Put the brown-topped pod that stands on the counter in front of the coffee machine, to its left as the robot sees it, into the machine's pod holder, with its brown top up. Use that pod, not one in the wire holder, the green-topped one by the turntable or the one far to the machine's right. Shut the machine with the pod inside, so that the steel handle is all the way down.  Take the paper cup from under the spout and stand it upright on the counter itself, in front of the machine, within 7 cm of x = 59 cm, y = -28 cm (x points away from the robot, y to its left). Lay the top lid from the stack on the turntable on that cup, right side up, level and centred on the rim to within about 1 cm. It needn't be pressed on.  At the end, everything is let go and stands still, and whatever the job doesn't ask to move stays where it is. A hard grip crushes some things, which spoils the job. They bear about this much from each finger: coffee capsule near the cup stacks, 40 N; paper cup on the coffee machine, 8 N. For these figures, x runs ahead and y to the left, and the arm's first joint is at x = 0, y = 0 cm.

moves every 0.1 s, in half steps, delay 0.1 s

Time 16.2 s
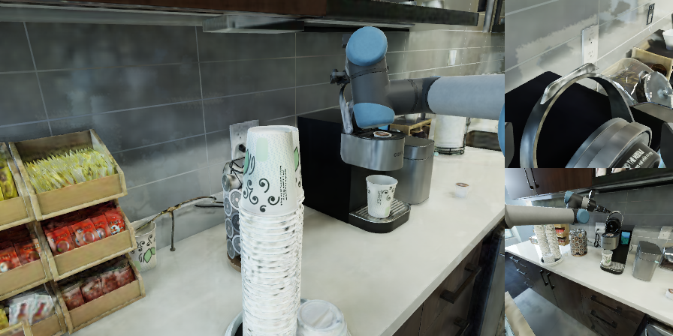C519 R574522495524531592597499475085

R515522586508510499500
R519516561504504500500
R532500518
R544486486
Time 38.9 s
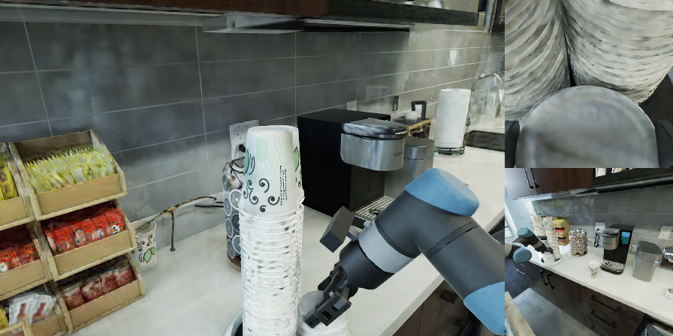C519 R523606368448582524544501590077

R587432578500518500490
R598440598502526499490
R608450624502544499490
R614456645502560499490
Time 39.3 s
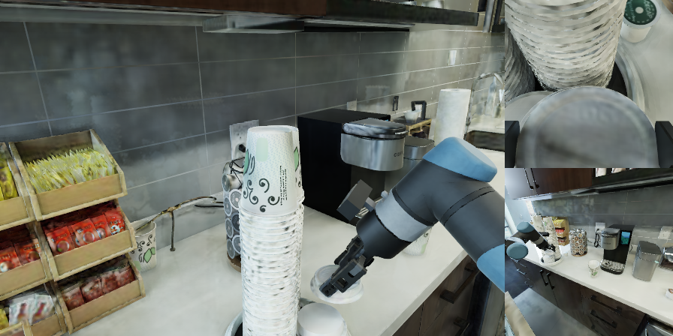C519 R533596377450582528550501587077

R631464652500568500490
R644470651500572500490
R656478642500578500490
R664482631500582500490
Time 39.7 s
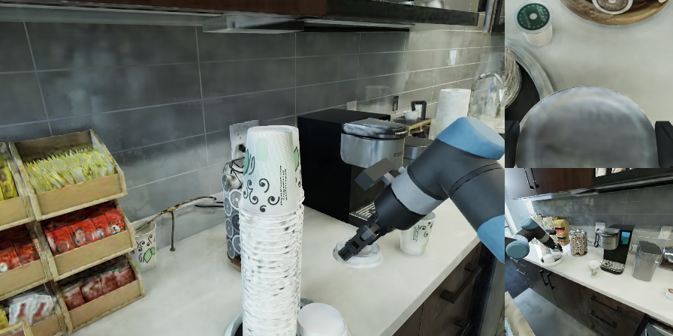C519 R548592394459582540571501570077

R676486622500586500490
R685488617500588500490
R691490612500588500490
R697490610500588500490
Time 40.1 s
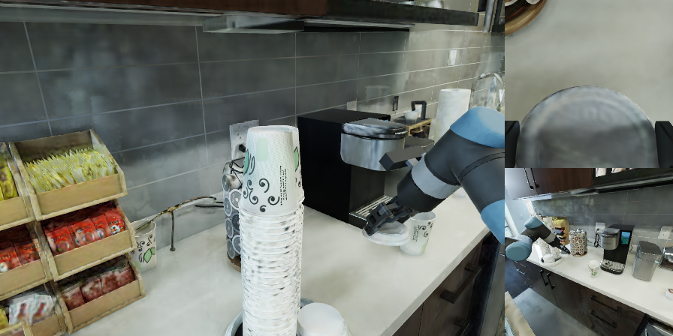C519 R569590410476582552591501541077

R688492603500580500490
R676492594500574500490
R644494576500560500490
R617494561500548500490
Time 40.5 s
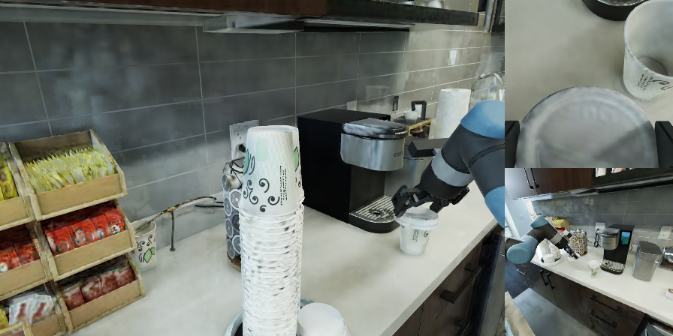C519 R591589422494582557600501508077

R577496541499532498490
R548498527499520498490
R525498516499510498490
R512500508
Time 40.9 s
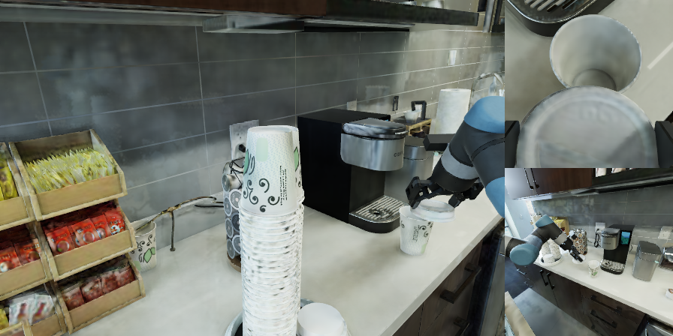C519 R602589428504582557600501492076

R507500506
R503500503
hold
hold
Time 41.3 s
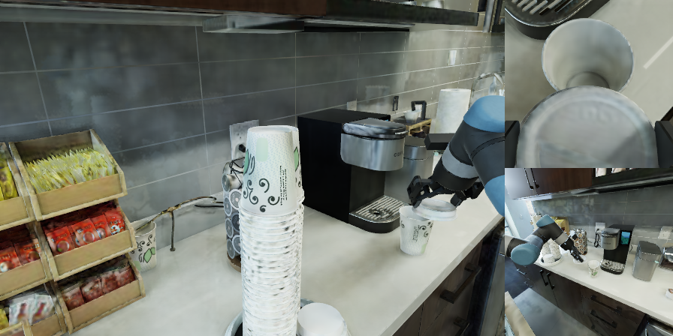C519 R603589428505582557600500491076

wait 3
R500504517
R503510535
R506518566
R508526595
R510530612
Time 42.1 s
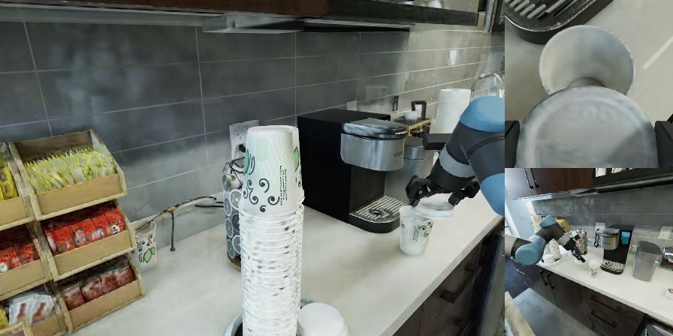C519 R603589431505582557600500491076

R511532620
R509532603
R506530585
R505532558
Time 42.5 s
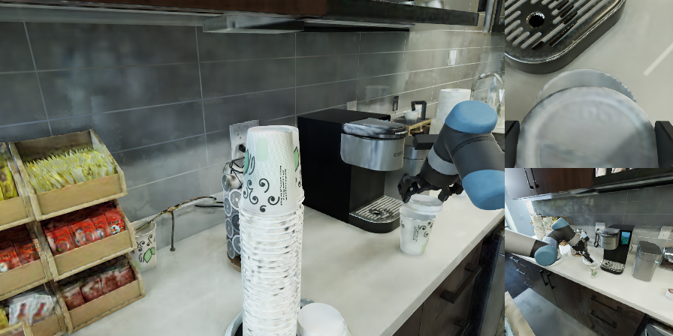C519 R605594445505582557600500491076

R503532537
R501532521
R500532511
R500524506
